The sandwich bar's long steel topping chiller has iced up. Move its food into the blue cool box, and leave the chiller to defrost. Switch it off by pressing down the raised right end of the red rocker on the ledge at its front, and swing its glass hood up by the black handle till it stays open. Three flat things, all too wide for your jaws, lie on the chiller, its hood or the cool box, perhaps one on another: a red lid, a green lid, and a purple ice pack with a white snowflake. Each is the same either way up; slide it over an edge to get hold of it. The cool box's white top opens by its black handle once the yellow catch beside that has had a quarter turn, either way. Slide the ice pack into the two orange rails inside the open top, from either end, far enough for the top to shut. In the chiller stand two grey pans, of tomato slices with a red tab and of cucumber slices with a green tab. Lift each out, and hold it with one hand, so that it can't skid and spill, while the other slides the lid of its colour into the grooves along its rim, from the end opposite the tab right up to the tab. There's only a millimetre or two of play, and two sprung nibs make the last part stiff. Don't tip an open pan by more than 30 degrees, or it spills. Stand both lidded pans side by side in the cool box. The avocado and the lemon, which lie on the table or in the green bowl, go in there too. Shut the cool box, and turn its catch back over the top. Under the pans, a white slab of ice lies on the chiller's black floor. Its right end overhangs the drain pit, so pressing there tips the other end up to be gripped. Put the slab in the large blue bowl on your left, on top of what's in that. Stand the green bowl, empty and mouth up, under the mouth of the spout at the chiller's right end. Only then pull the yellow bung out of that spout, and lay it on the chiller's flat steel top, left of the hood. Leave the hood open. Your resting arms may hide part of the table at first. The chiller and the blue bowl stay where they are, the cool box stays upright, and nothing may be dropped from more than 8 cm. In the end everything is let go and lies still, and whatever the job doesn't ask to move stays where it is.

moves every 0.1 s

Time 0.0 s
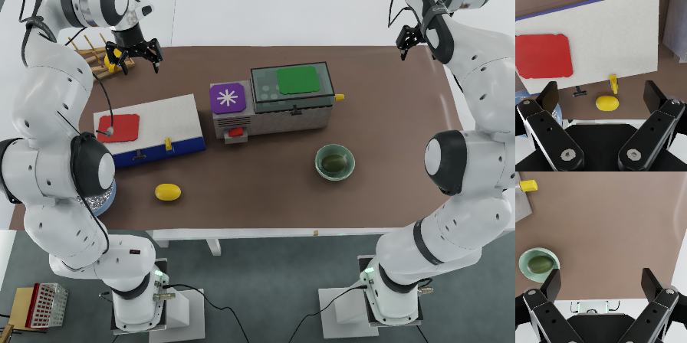C564 R617707436502599489600497500087e608655326 L415718434504599485600497504088e403657325

L510504498503500500460
L519508496505499501460
L532514493509499501460
L540517487511498501460
L542517482512498502460
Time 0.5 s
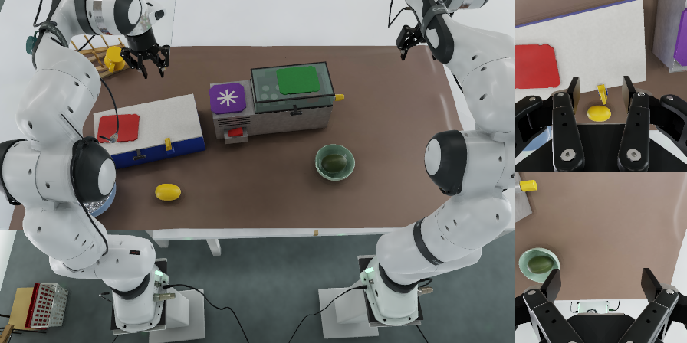C564 R617707436502599489600497500087e608655326 L424722436504600492600497504042e405656322

L541516478513498502460
L539516477513497502463
L537517478514497503477
L536518479514497503492
L535519480514498504500
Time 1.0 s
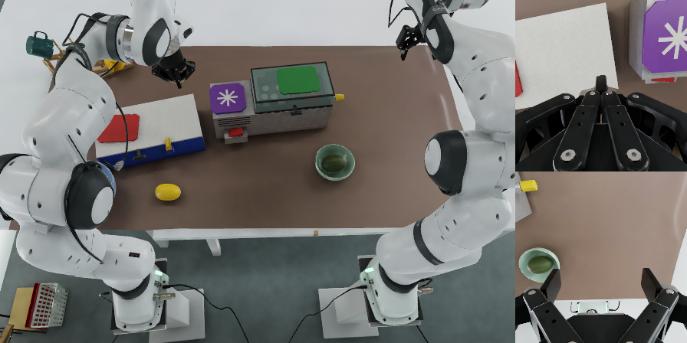C564 R617707436502599489600497500087e608655326 L441728432504600505600496506000e406655312

L535518481514498504500
L535518482514498504500
L535517482515498504500
L535517483515497504500
L521511486511498503500
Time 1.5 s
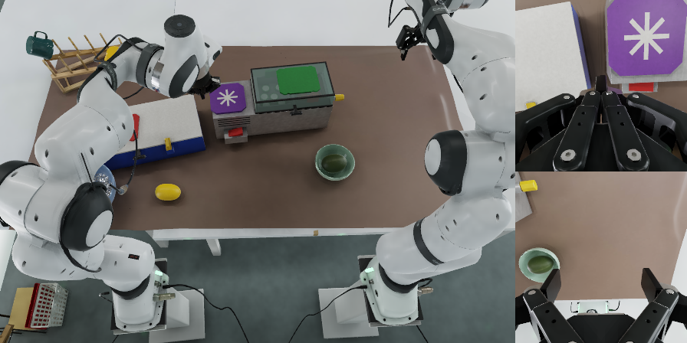C564 R617707436502599489600497500087e608655326 L459736427500598522600498507000e408654305

L521510486511498503500
L522509488512498503500
L529512488514498503500
L522509488511499502500
L524510487511499502500
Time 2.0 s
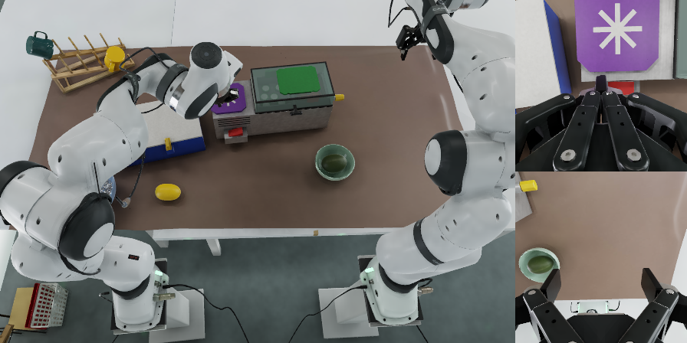C564 R617707436502599489600497500087e608655326 L471741424498594533600499509000e410654303

L524511489512498502500
L529513490513498502500
L531521489512498502500
L530529491511499502500
L519524497508499501500
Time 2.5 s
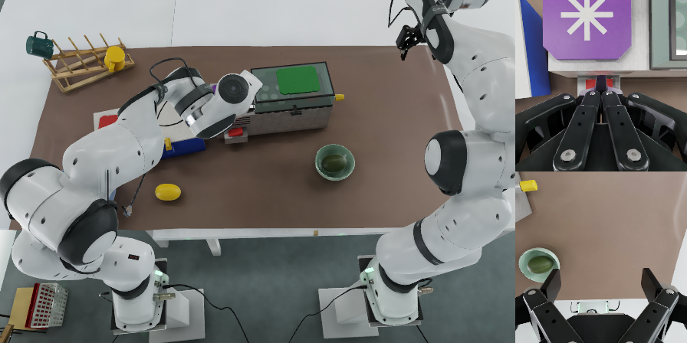C564 R617707436502599489600497500087e608655326 L483748419495589545599500511000e413655304

L513529500506499500500
L507530503505500500500
L504524504504500500500
L502525502
L501522502
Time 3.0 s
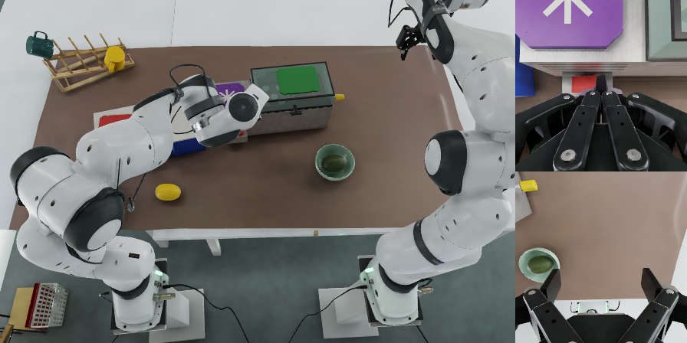C564 R617707436502599489600497500087e608655326 L487757419494587548599500511000e414655309

L499520503
L499518502
L499513502
L499511501
L499509501
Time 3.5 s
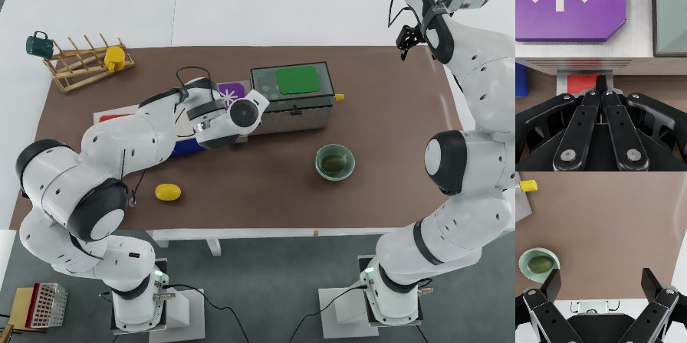C564 R617707436502599489600497500087e608655326 L487763420494587548599500511000e415656314

L498509501
L498510501
L498510501
L499509501
L499506501
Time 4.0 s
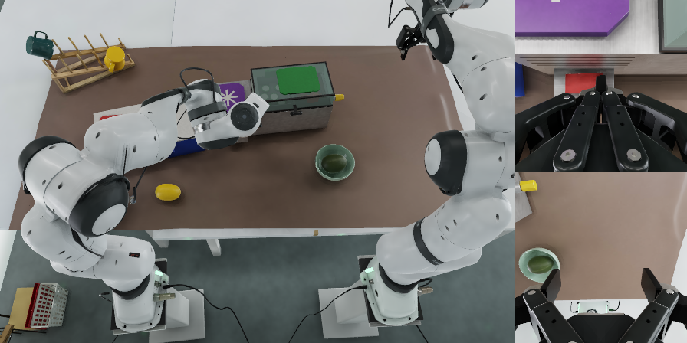C564 R617707436502599489600497500087e608655326 L487766420494587549599500512000e415656316

L499504501
L499501501
L498500501
L498500501
L498500501
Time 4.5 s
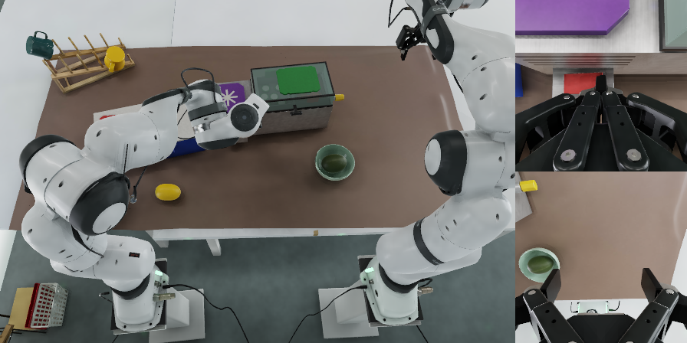C564 R617707436502599489600497500087e608655326 L487767420494587549599500511000e415656317

hold
hold
hold
hold
L499498500
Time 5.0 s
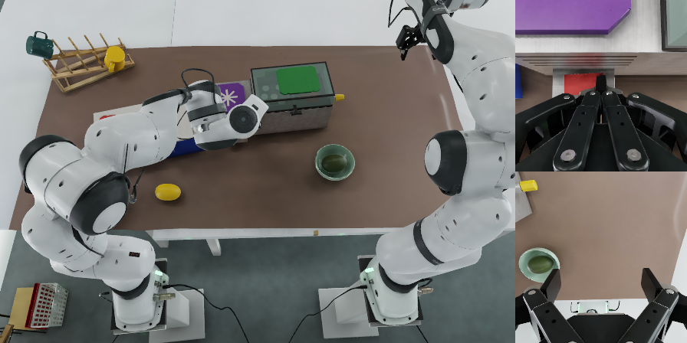C564 R617707436502599489600497500087e608655326 L487768420495587550599500511000e415656317

L499498500
L499498500
L498503501
L498509501
L498513501
L499517500
L501515501
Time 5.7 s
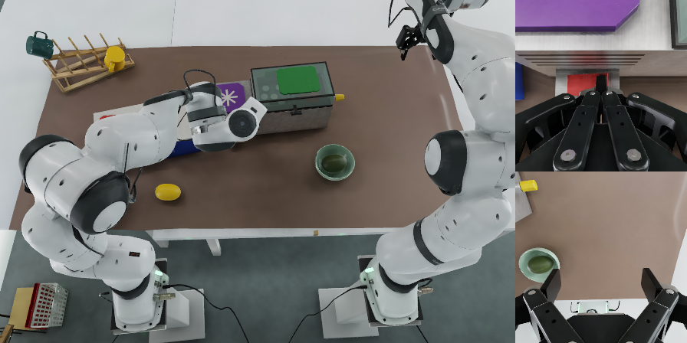C564 R617707436502599489600497500087e608655326 L485770420494586551599500511000e415656317

L503515501
L504514502
L504513502
L503515502
L503517502
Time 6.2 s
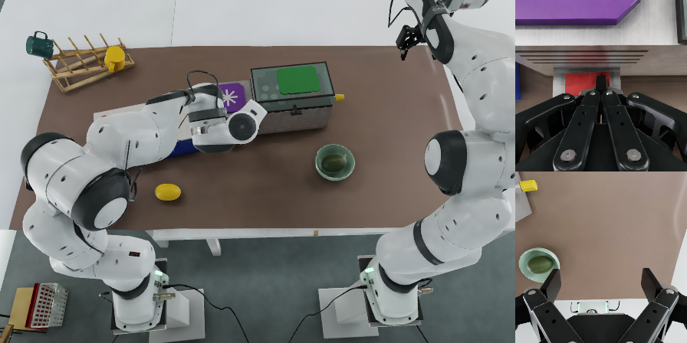C564 R617707436502599489600497500087e608655326 L485772420494585552599500511000e415657319

L503519502
L502517501
L502515501
L501513501
L501513501
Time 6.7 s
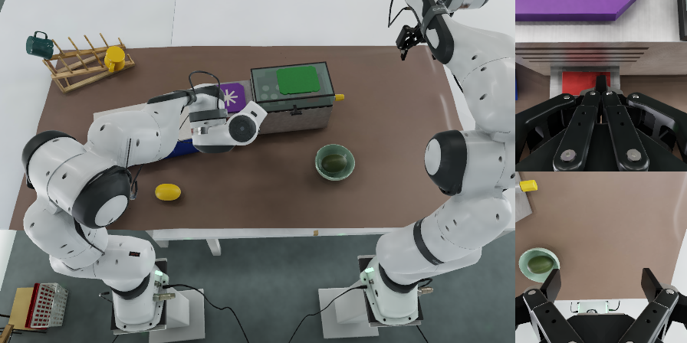C564 R617707436502599489600497500087e608655326 L486773420495585552599500511000e415657320

L501513501
L501513501
L501512501
L500511501
L499511500
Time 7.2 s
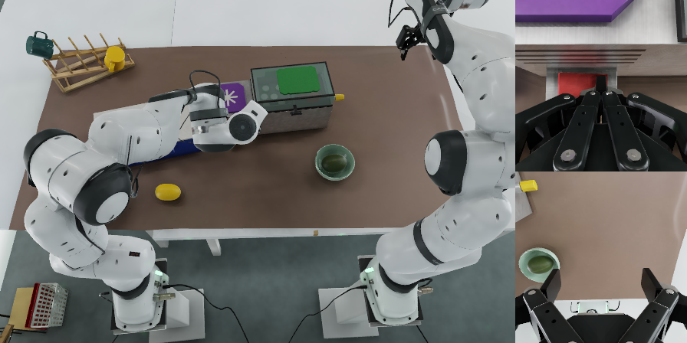C564 R617707436502599489600497500087e608655326 L487774421495585552599499511000e415657321

L498511499
L498511498
L498511498
L498511498
L498511498
L498511498
L498511498
L498511498
L498499498
L498488498
L497466498498498501500
L495444498
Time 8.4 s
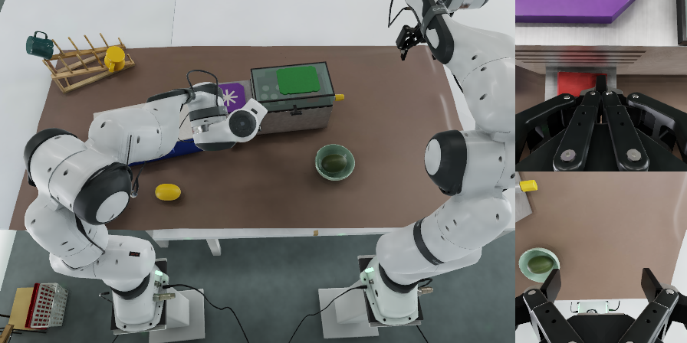C564 R617707436502599489600497500087e608655326 L487773420496587548599498512000e415657320

L484433499498493498540
L473427498497489495540
L462440496496484492540
L457455493494482490540
L456469491493481489531
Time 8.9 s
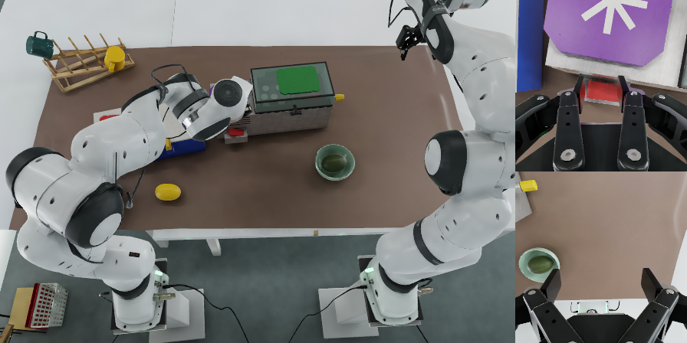C564 R617707436502599489600497500087e608655326 L476759422495592539595492531043e413655310

L455476492492481488519
L457480489492482488507
L460480487491482487500
L462479485491482487500
L463477485492482486500
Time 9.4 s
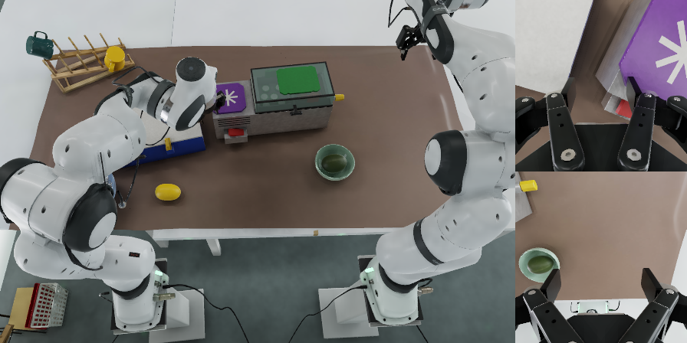C564 R617707436502599489600497500087e608655326 L458757424500596526581484557056e410654306

L464477485492482486500
L465477485492482486500
L465477485492483485500
L465477486492483485500
L465477487492483484500
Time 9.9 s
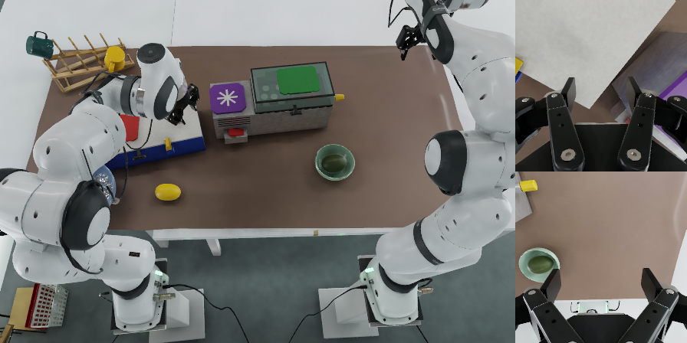C564 R617707436502599489600497500087e608655326 L442756423509598515559483579056e406654304

L466477488492482484500
L468476489492482484500
L470475490493483484500
L472473492493482483500
L474472494493482483500
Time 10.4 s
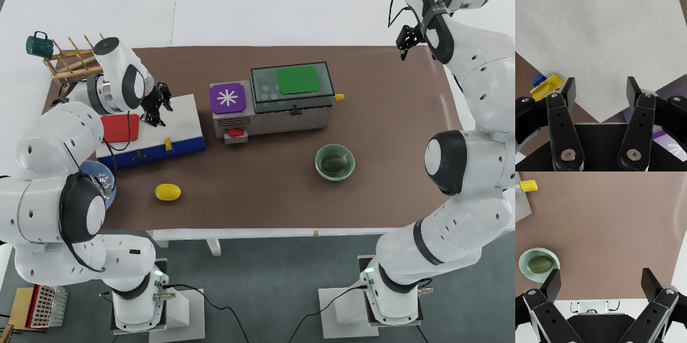C564 R617707436502599489600497500087e608655326 L424756421522597506533487593056e404654303

L474471495493482483500
L475471497493481483500
L476472499493481483500
L477473502493481483500
L482482504494483484500
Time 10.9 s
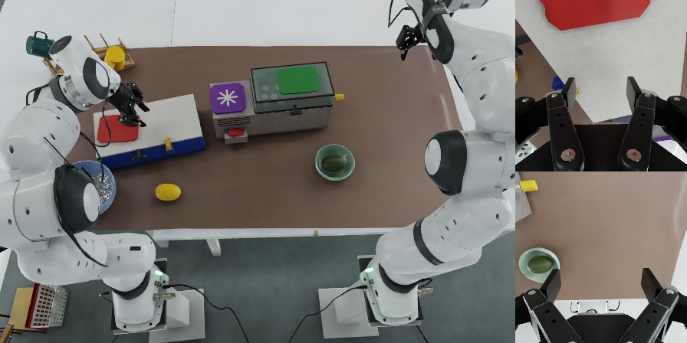C564 R617707436502599489600497500087e608655326 L408753419535593502506495600056e401654305

L486489506495485485500
L495501506497490488500
L503508507499494490500
L510503507501498492500
L513502507503500494500
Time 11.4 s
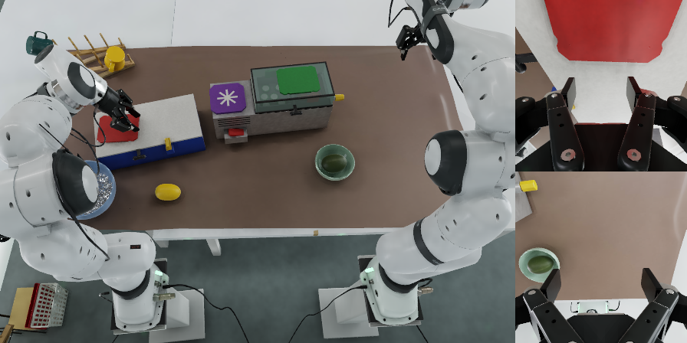C564 R617707436502599489600497500087e608655326 L401760419543591500493504600056e399654311

L513500508505501495500
L513499508506501495500
L514498506506502495500
L514497505507502495500
L514495505507502495500
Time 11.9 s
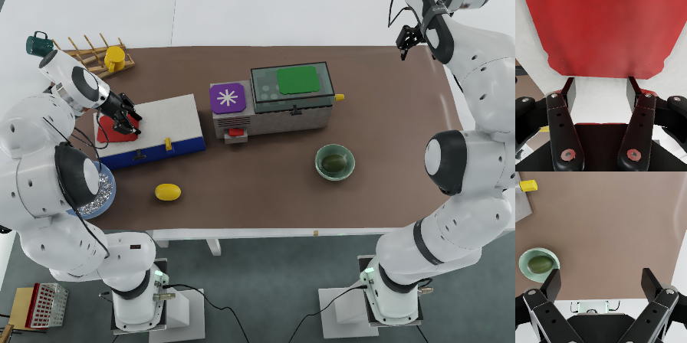C564 R617707436502599489600497500087e608655326 L401765420543590499492504600056e399655314

L514495504506502495500
L513498503506502496500
L513501503506502496500
L513503503505502496500
L513503502505501496500
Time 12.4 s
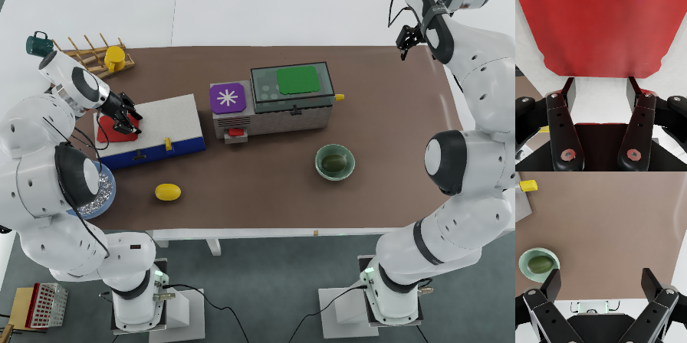C564 R617707436502599489600497500087e608655326 L401765421544590501492503600056e399655314

L513502501504501496500
L512502501504502496500
L512502501504502496500
L512502501504502496500
L512502501504502496500
L512502501504502496500
L512502501504502496500
L512502501504502496500
L512502501504502497500
L512502501504501497500
L512502501504501497500
L512502501504501497500
L515504501505502495500
L517505501506503494500
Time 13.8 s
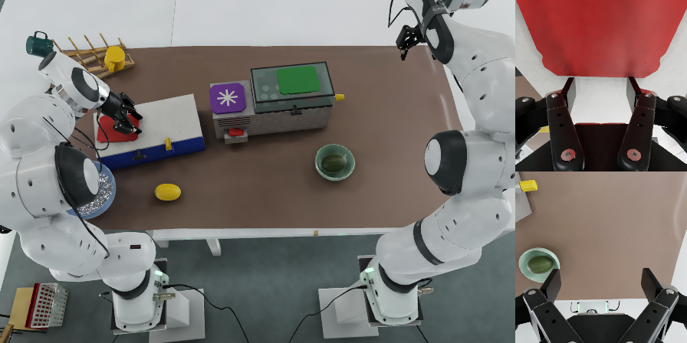C564 R617707436502599489600497500087e608655326 L402766421545589502492502600056e398655314

L515506500507503494500
L511506500506503494500
L504501501506503495500
L498501501505502496500
L493501500504502497500
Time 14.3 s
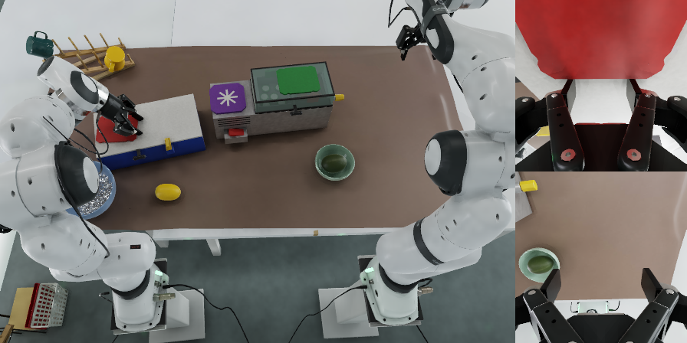C564 R617707436502599489600497500087e608655326 L402767421547588503494500600056e398655315

L488501500504501497500
L490501500504501497500
L489501500504502498500
L489502500504503498500
L489502500503504498500
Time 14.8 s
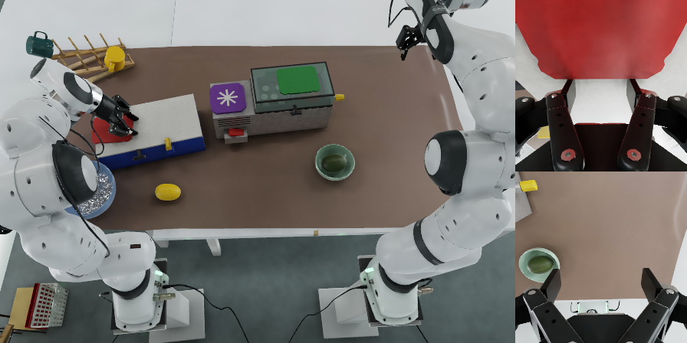C564 R617707436502599489600497500087e608655326 L398767420548588505492499600056e397655315

L491502500503504498500
L491502500503504499500
L491502501503504499500
L489502501503505499500
L488502501503505499500
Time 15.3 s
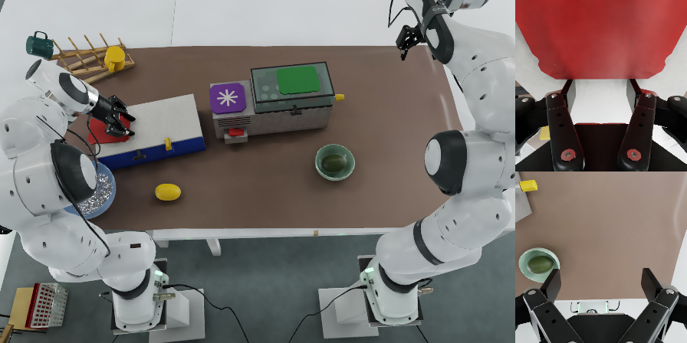C564 R617707436502599489600497500087e608655326 L395767420549587505491499600056e397655315

L490502501503505499500
L493502501503505499500
L496502501503505499500
L497502502503505499500
L497502502503504499500
L497502502503504499500
L497502502503504499500
L497502502503504499500
L497502502504504499500
L497502502503504499500
L497502502503504499500
L497502502503504499500
L497502502503504499500
L501492501503504499500
L504482501503504499500
L506464501503504499500
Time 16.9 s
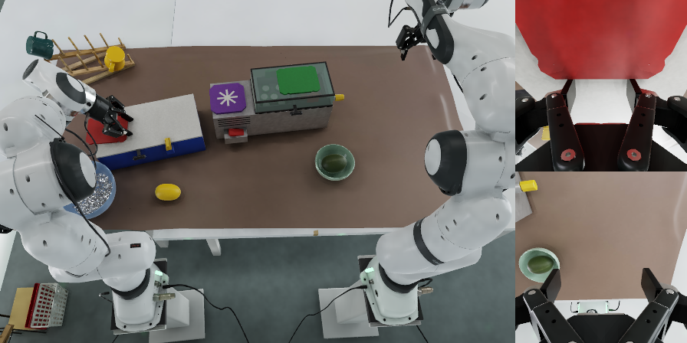C564 R617707436502599489600497500087e608655326 L393767420549587504492500600056e397655315

L507446500503504499500
L510429500504503502500
L513416499504502505500
L514429497504502504500
L518452496504501509500
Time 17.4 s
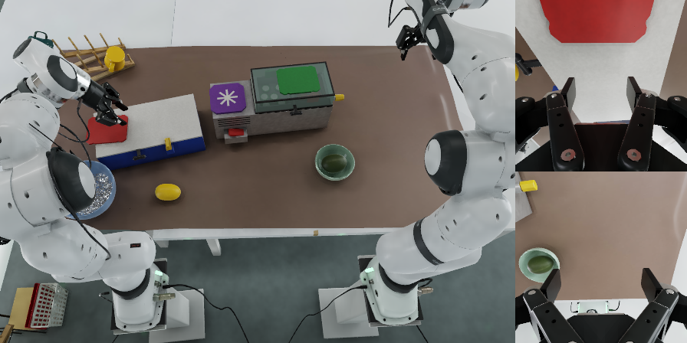C564 R617707436502599489600497500087e608655326 L393751421544590503493500600056e398654310

L519477496503500514500
L520499497503500515500
L521511499503500513500
L518518497504501509500
L514519496504501505500
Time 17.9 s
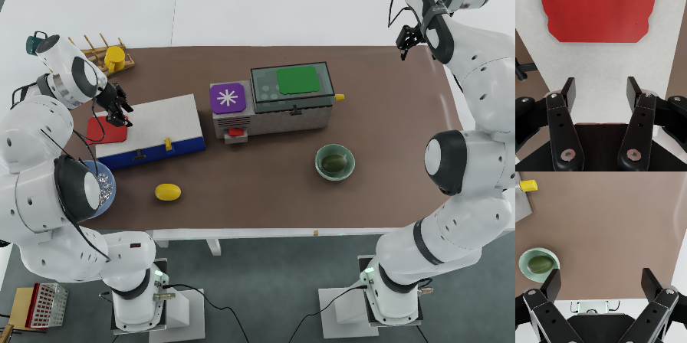C564 R617707436502599489600497500087e608655326 L396757421528596502491500600056e400654308

L510511497504501502500
L509508499504502501500
L509505501504502500500
L510504502504502500500
L511502502504503500500
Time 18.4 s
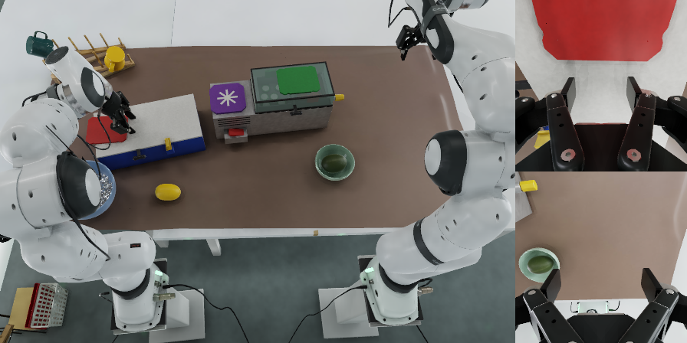C564 R617707436502599489600497500087e608655326 L396765420526596502490500599056e400654310

L511500502504503499500
L512498502504503499500
L511496502505503499500
L512496503505503499500
L512499502505504499500
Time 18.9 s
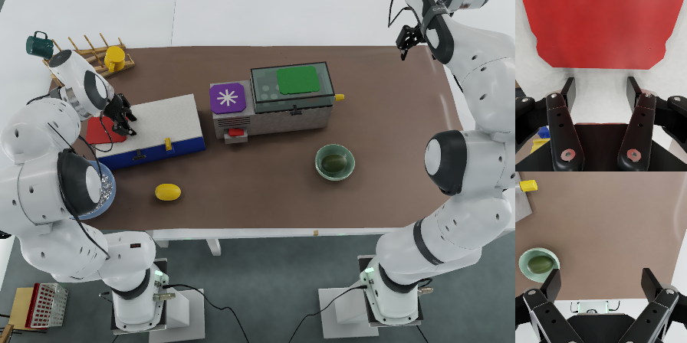C564 R617707436502599489600497500087e608655326 L396768420525597503490500599056e400654311

L512500501504504498500
L512500500504504498500
L512500500504503498500
L512500500504503498500
L512500500504503498500
L512500500504503498500
L512500500504503498500
L512500500504503498500
L512500500504503498500
L512500500504503498500
L512500500504503498500
L512500500504503498500
L512500500503503498500
L512500500503503498500
L510501499503504499500
L507502498503505499500
L504502498503506499500
L501502498503506499500
L500503498503506499500
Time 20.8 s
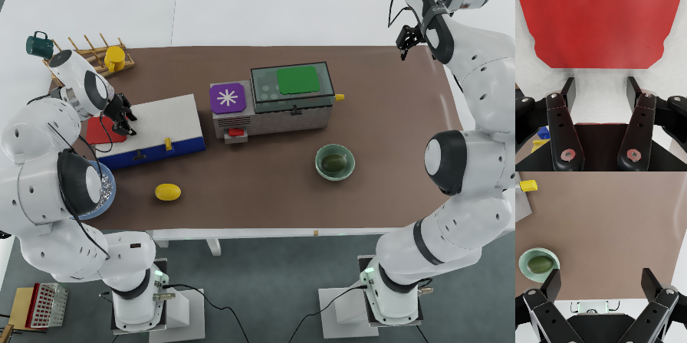C564 R617707436502599489600497500087e608655326 L396768421525597503491499600056e400654311

L497503497503505499500
L494503497503505499500
L491503497503504499500
L490503497503504499500
L492503497503504499500
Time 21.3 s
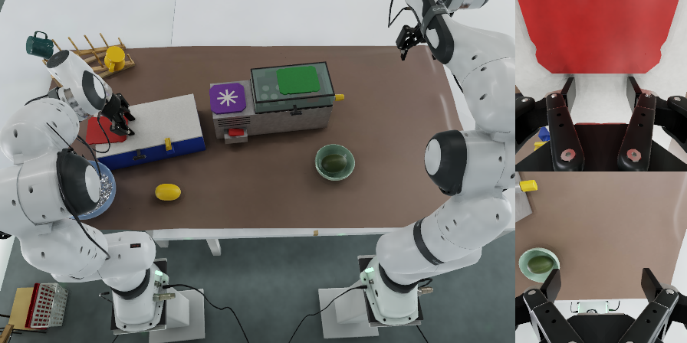C564 R617707436502599489600497500087e608655326 L394768421525597504491499600056e400654311

L500500500500500500500
hold
hold
hold
hold
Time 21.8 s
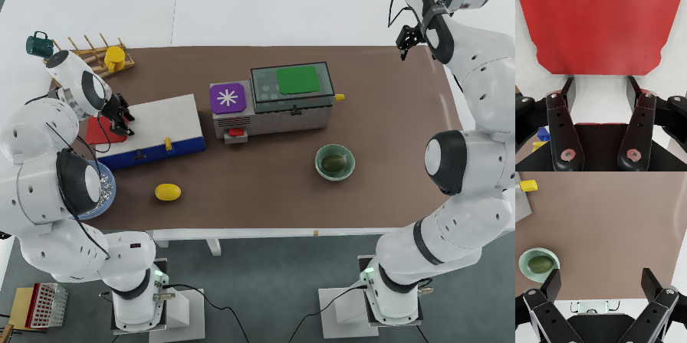C564 R617707436502599489600497500087e608655326 L394768421525597504490499599056e400654311

hold
L500499498500503501500
L498499497499505502500
L495499497499505502500
L493499497499504501500
L494499498500503500500
L492499498500503500500
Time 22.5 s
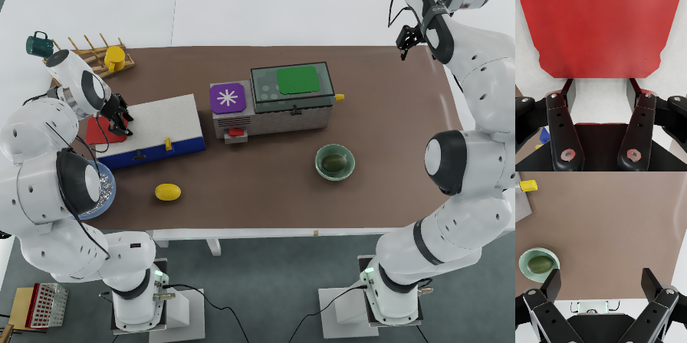C564 R617707436502599489600497500087e608655326 L392768420524597503491499600056e400654311

L490499497500503500500
L491499498500503500500
L493499498500504500500
L496499498500504500500
L497499498500504499500
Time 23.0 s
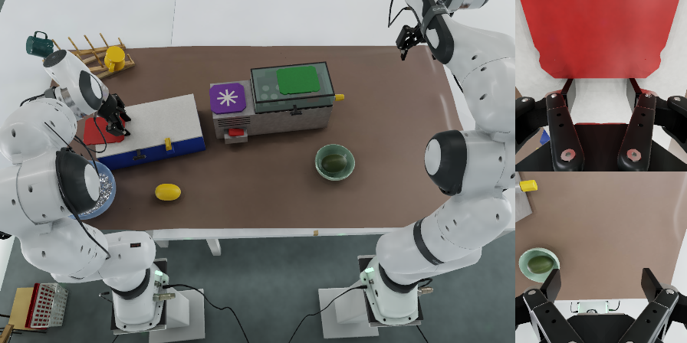C564 R617707436502599489600497500087e608655326 L391768420523597503490499600056e400654311

L498499498500504499500
L498499498500504499500
L498499498500504499500
L498499498500503499500
L499499499
hold
